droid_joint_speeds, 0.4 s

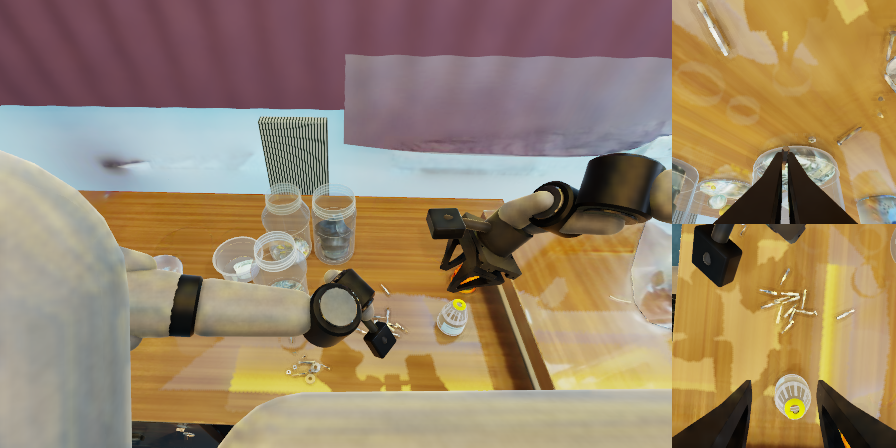R joints -51 76 -67 -129 19 26 -48, 378 -128 185, -3 45 -89, 100 2 -2, 41. L joints -42 37 -90 -116 -70 46 -84, 383 72 60, 25 27 -93, -75 66 -1, 3. Torso joints 640. Base. Camera 64 58 628, 70 0 -71, -1 -100 0

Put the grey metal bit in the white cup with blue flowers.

[0.00, -0.06, 0.00, 0.01, 0.01, 0.11, 0.10, 0.62, -0.10, 0.06, -0.15, -0.18, 0.05, 0.16, -0.02, 1.00, 0.000, 0.000, 0.000, 0.000]
